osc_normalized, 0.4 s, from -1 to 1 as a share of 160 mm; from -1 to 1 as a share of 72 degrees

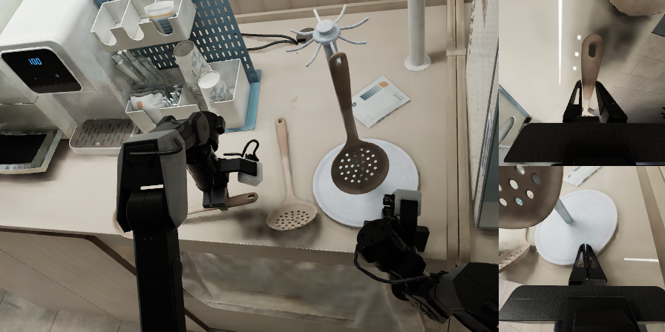R 435 91 23, 85 25 -46, 12 -95 -30, 0. L 426 416 46, 0 7 -100, -98 -22 -2, 23. Camera -5 4 871, 50 36 -79, 22 -93 -29

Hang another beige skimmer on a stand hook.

[0.001, 0.000, -0.001, 0.000, 0.000, 0.000, 1.00, -0.038, -0.305, 0.474, -0.134, -0.144, 0.096, 1.00]
